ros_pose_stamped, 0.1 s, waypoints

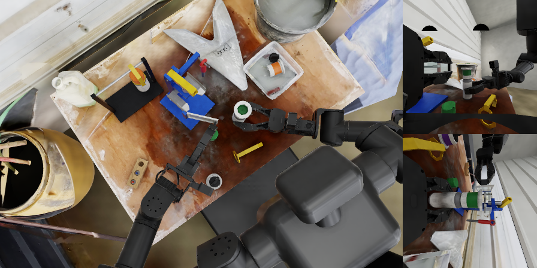R 330 -55 52, 70 69 -18, 71 -71 0, 50. L 328 62 168, 40 -91 -1, 0 1 -100, 26. Camera 226 175 1210, 10 -7 -99, -57 -82 0
right_pose: {position: {x: 0.3296, y: -0.0553, z: 0.0523}, orientation: {x: -0.710, y: -0.294, z: -0.592, w: 0.243}}
right_gripper: {position: 0.0498}
left_pose: {position: {x: 0.3281, y: 0.0619, z: 0.1681}, orientation: {x: -0.145, y: 0.695, z: -0.689, w: 0.147}}
left_gripper: {position: 0.0261}

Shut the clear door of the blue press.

right_pose: {position: {x: 0.3274, y: -0.0538, z: 0.0439}, orientation: {x: -0.710, y: -0.295, z: -0.591, w: 0.245}}
right_gripper: {position: 0.0146}
left_pose: {position: {x: 0.3513, y: 0.0314, z: 0.1691}, orientation: {x: -0.174, y: 0.687, z: -0.684, w: 0.171}}
left_gripper: {position: 0.0158}
